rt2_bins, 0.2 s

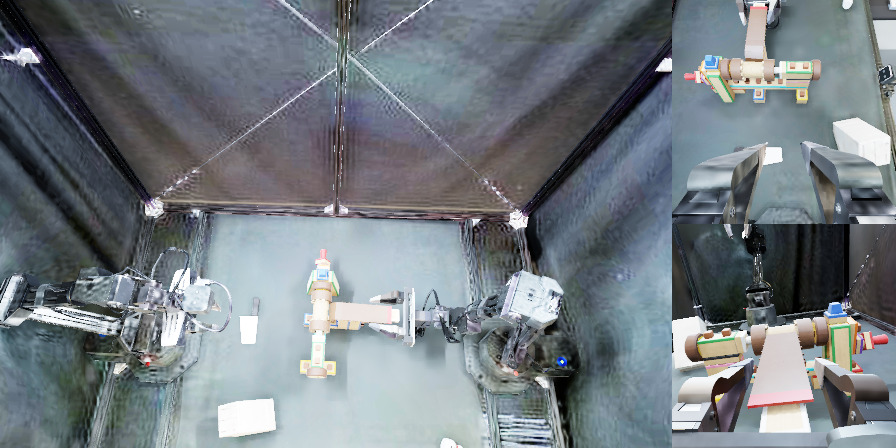R 76 -113 132, 5 100 -3, 99 -5 -12, 60. L 1 254 332, 1 -59 -81, -100 0 -1, 29. Camera -220 6 1246, 44 0 -90, 3 -100 2

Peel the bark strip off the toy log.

0 128 128 128 127 128 128 0 128 128 128 128 128 128 130
